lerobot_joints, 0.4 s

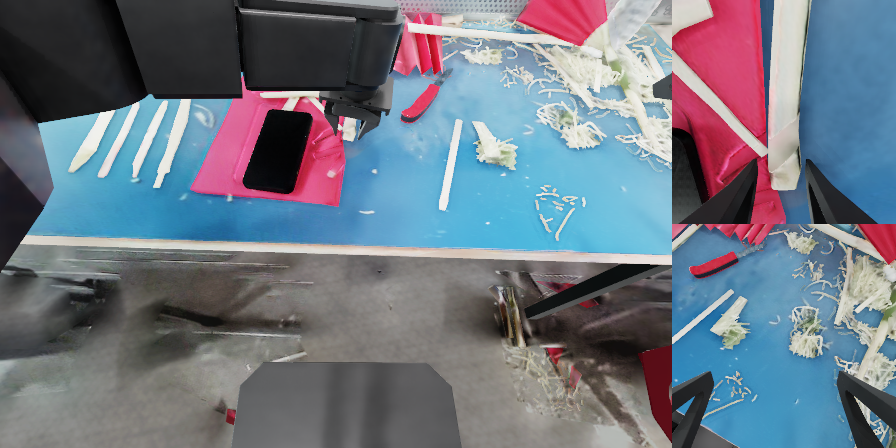R joints -21 57 -5 -113 -71 4 86, 520 -366 174, 58 27 -77, 42 -91 1, 99. L joints 81 -6 -99 80 91 68 -74, 606 6 15, 9 11 -99, -12 -98 -12, 36. Torso joints 100. Base. Camera 219 25 373, 50 0 -87, 0 -100 0
{"right_j1.pos": -20.8, "right_j2.pos": 57.5, "right_j3.pos": -5.2, "right_j4.pos": -113.1, "right_j5.pos": -70.9, "right_j6.pos": 3.8, "right_j7.pos": 86.0, "right_grip.pos": 99, "left_j1.pos": 81.1, "left_j2.pos": -6.2, "left_j3.pos": -98.6, "left_j4.pos": 79.7, "left_j5.pos": 91.0, "left_j6.pos": 67.6, "left_j7.pos": -73.9, "left_grip.pos": 36, "t1.pos": 100.0, "forward.pos": 0.0, "left.pos": 0.0, "turn_left.pos": 0.0}

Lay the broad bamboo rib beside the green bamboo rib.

{"right_j1.pos": -20.8, "right_j2.pos": 57.5, "right_j3.pos": -5.2, "right_j4.pos": -113.1, "right_j5.pos": -70.9, "right_j6.pos": 3.8, "right_j7.pos": 86.0, "right_grip.pos": 99, "left_j1.pos": 81.1, "left_j2.pos": -6.1, "left_j3.pos": -98.9, "left_j4.pos": 79.7, "left_j5.pos": 91.0, "left_j6.pos": 67.7, "left_j7.pos": -73.7, "left_grip.pos": 0, "t1.pos": 100.0, "forward.pos": 0.0, "left.pos": 0.0, "turn_left.pos": 0.0}
